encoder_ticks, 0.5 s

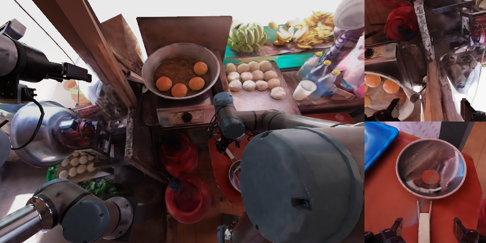R joints 97 -71 124 -118 -103 -26, 345 -189 -22, -38 -28 -88, -60 80 0, 76. L joints 71 -127 112 -103 -82 -16, 373 355 427, 50 -3 -87, 1 100 -3, 88. Camera 85 -12 759, 46 10 -88, 11 -99 -5
3152,1244,3455,710,872,1754,76,2858,606,3318,876,1112,1862,88

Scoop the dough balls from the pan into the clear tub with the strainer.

3136,1282,3490,634,865,1739,48,2858,606,3318,876,1112,1862,88
